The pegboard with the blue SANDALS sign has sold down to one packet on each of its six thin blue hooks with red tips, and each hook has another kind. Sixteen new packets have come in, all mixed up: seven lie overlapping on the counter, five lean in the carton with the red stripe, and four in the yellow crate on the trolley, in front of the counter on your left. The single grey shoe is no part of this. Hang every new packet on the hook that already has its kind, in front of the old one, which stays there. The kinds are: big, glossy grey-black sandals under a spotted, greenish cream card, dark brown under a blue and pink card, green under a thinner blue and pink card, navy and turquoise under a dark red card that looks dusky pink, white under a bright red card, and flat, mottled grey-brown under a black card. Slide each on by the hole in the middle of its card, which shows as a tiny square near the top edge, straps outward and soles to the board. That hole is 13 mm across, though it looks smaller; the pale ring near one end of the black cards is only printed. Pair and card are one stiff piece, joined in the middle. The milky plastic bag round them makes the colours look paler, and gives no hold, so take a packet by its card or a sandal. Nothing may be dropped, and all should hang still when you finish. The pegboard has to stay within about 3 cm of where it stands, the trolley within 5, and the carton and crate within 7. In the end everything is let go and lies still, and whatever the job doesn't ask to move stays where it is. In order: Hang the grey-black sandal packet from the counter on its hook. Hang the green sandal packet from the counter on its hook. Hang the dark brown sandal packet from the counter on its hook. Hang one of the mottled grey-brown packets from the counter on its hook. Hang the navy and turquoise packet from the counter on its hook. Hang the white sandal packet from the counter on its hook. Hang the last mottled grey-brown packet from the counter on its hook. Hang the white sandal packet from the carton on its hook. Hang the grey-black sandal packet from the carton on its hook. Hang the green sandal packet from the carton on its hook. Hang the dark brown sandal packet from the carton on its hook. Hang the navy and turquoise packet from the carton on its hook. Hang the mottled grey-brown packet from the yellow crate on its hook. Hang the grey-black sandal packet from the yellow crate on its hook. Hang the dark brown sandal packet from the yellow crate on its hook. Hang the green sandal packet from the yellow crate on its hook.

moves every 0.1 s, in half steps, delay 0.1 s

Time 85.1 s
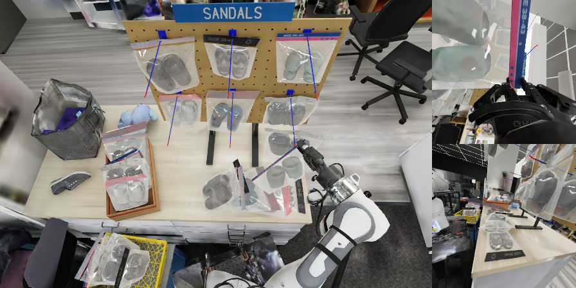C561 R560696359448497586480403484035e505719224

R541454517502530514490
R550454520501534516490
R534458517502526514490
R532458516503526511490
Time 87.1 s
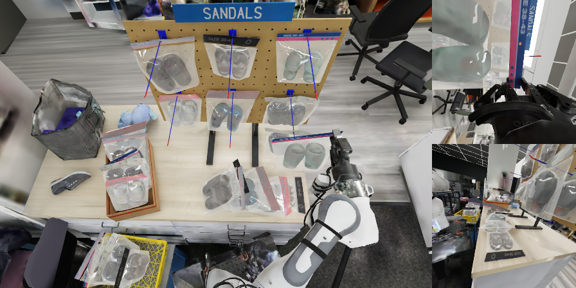C561 R587688363496493600491401493035e501719225

R483468513506498500490
R485474513
R493484511
R500494506
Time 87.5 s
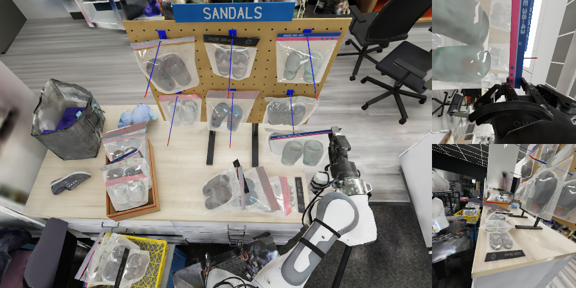C561 R585685364495491599492401490035e501719226

hold
hold
hold
hold
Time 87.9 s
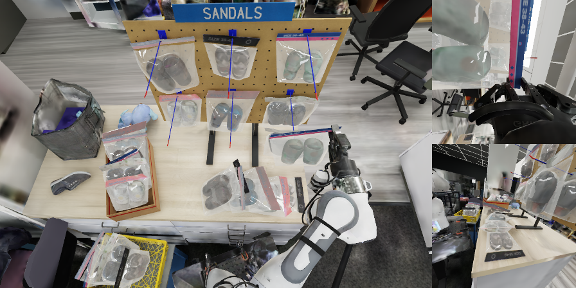C561 R585685365496490599492401490035e501718227

R497500497
R497500497
R497500497
R497500497
R497500497
R497500497
R514486504501508502490
R533474511501518504490
R535464519502518506490
R530458529502516506490
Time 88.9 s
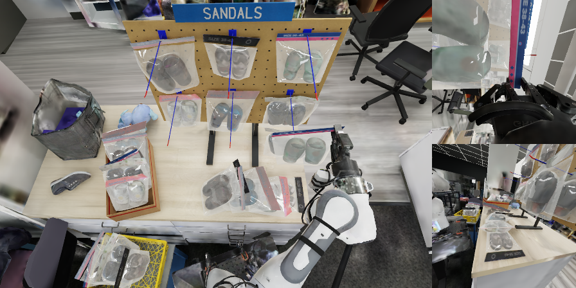C561 R588683365500490599491401490035e501718227

R520464532499510504490
R516472531499506504490
R512484526
R511492517
